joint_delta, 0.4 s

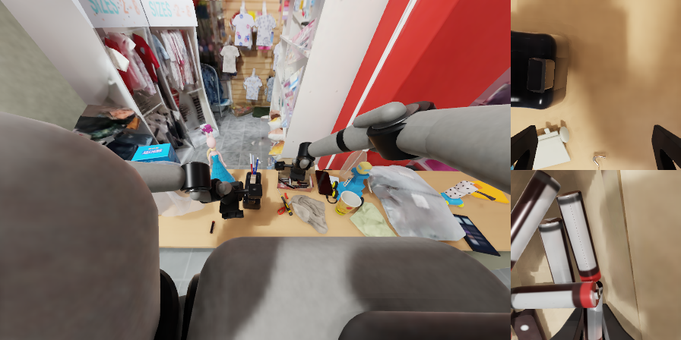R joints -74 9 -113 -52 57 28 -21, 551 -150 23, 20 -4 -98, 94 -26 21, 11. L joints -66 70 -94 -132 20 34 -22, 334 111 121, 14 -34 -93, -99 -4 -14, 75. Torso joints 707. Base. Camera 61 60 592, 70 0 -72, 0 -100 0

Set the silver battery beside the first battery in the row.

R431566532393513528481489 L515494521489524473532501
